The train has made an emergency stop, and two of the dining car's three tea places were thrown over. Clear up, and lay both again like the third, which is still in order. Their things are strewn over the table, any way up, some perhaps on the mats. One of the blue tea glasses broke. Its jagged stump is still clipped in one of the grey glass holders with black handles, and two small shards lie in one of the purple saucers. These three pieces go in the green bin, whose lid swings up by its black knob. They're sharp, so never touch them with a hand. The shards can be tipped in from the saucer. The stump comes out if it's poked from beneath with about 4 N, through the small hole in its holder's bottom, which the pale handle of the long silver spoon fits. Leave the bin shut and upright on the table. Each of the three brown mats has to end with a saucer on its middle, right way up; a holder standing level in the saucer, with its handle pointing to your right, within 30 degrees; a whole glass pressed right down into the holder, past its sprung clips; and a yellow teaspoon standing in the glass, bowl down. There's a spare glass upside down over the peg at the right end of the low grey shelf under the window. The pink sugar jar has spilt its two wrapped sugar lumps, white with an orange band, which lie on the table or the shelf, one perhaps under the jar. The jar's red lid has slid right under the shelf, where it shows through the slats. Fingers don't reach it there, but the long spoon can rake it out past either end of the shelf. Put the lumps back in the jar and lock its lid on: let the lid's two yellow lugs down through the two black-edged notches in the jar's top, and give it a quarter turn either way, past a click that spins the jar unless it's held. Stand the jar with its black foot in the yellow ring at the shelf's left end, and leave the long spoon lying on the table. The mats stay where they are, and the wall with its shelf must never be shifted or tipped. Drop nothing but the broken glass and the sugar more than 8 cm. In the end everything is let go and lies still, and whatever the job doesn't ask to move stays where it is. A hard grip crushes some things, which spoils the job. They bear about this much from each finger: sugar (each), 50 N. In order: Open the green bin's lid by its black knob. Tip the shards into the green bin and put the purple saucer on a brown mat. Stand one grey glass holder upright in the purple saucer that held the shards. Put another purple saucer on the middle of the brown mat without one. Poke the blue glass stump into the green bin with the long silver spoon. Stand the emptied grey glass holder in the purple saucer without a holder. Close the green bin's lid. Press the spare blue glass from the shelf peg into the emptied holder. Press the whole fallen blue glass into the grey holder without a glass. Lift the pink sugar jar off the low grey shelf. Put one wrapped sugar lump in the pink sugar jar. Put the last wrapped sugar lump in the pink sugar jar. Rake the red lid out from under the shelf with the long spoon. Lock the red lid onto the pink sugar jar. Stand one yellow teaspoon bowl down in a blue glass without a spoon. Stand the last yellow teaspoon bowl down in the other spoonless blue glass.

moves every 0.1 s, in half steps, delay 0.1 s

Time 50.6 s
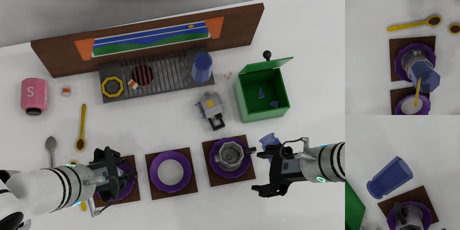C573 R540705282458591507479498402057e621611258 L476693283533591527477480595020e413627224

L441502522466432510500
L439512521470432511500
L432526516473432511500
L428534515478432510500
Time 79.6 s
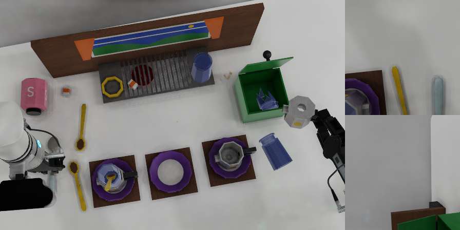C573 R571703310468516593502599484028e570650249 L435724288500600500400500492015e436598256

L491494517
L494496509
L497498506
hold
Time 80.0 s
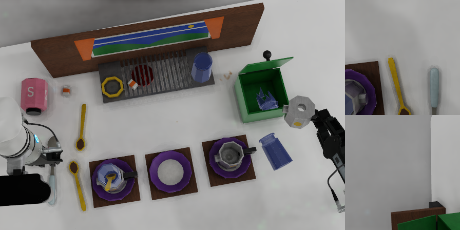C573 R571703310468516593502599484028e570650249 L434723290499600502400499493015e437597257

hold
hold
hold
L498500498e502498500
L494500497500498502500e500498500
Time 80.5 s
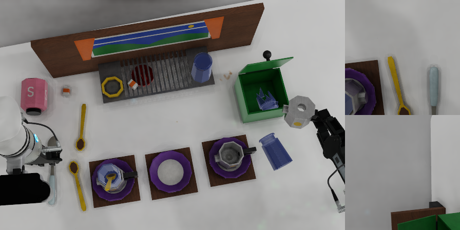C573 R571703310468516593502599484028e570650249 L434723291499600503400499493015e437597257

L491502494499496504500e496498499
L485502491499496504500e494498497
L478502488499494506500e491496496
L474500487501492506500e487494493
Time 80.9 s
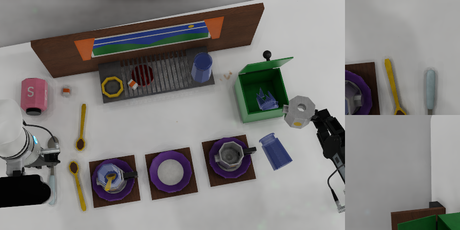C573 R571703310468516593502599484028e570650249 L432723289496600502401496490015e437596257

L472500487503492507500e485494493
L468500486502490509500e485494493
L470500488502490509500e485496493
L471498491503490507500e483496491
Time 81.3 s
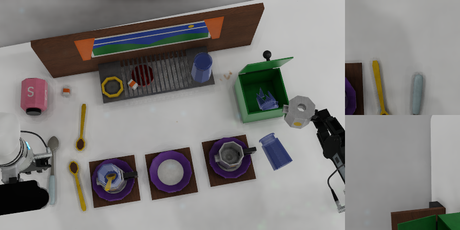C573 R571703310468516593502599484028e570650249 L426723287490599502402491483015e434595256

L471498493505490507500e481494490
L472496495507490507500e480492488
L478496496509490506500e480492488
L482494501509490504500e480490488
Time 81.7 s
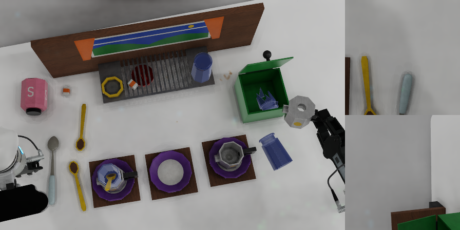C573 R571703310468516593502599484028e570650249 L421723285485599505404486474015e431594254

L487492506512492502500e478492486
L494492509514492501500e478490486
L500492510513494496500e478490486
L510488514515494495500e479490484
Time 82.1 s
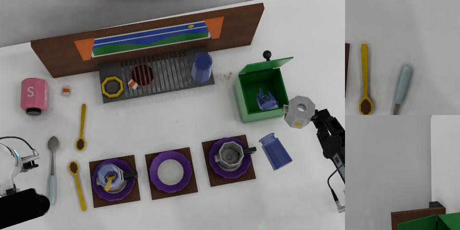C573 R571703310468516593502599484028e570650249 L420721287483598513406488467015e427593251

L515486517516492493500e479490484
L523486517516496491500e479490484
L529484520516494489500e479490482
L539482518515498486500e479490482
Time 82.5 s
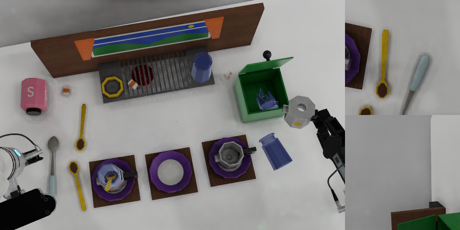C573 R571703310468516593502599484028e570650249 L424718291488596523408498460015e423591248

L544478516515496483500e481490482
L548476513514498482500e481488482
L553474512514500482500e481490482
L557474509512498480500e483490483
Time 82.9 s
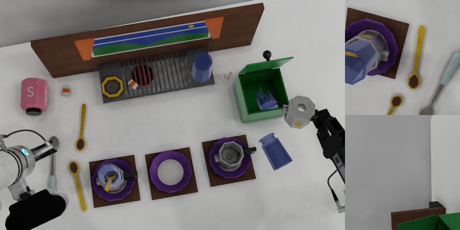C573 R571703310468516593502599484028e570650249 L435714295498594534410514458015e420589245

L558472503510500479500e483490481
L561470499508500479500e483490481
L560470495506502479500e485490483
L558470493506502479500e487490483
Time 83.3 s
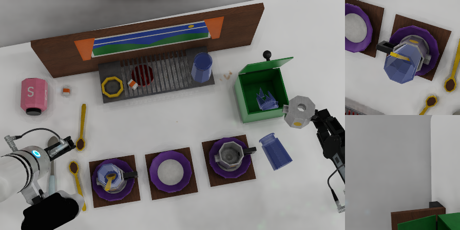C573 R571703310468516593502599484028e570650249 L448708296512591540414530458015e417587242

L555468490506502481500e487490483
L553470488503504482500e489492484
L548472485501504484500e490492486
L542476483501502486500e492492488
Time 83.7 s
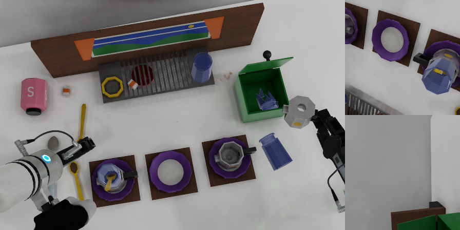C573 R571703310468516593502599484028e570650249 L460702294525587543419543460015e415586239

L537478485500502488500e492494488
L534480484500504490500e494494489
L527482485500502490500e494494491
L521486488500502492500e495496493
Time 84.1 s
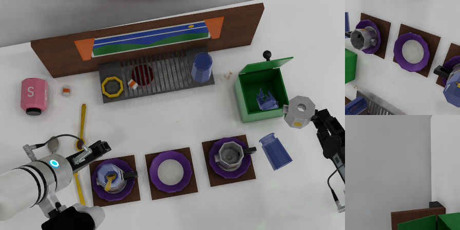C573 R571703310468516593502599484028e570650249 L467697292534584542423550461015e413584237

L514490490e497496495
L507494493499502496500e499498496
L503498496e498500498
hold
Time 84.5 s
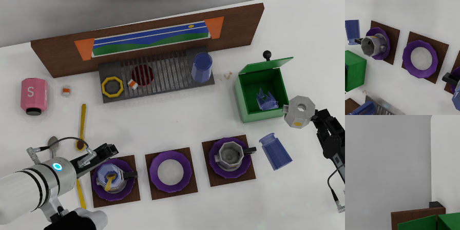C573 R571703310468516593502599484028e570650249 L471695290537583542424553463015e413584236

L496502497
L496502497
L496502497
hold
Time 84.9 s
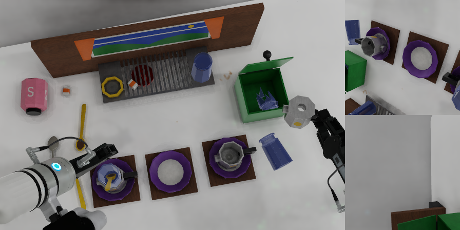C573 R571703310468516593502599484028e570650249 L470696290538583542424553463015e413584236

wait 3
Le500500500
L500500500502500502500e500500500
L502500500502502502500e500502500
L504500499502504502500e500502500
L506500499502506500500e500504500
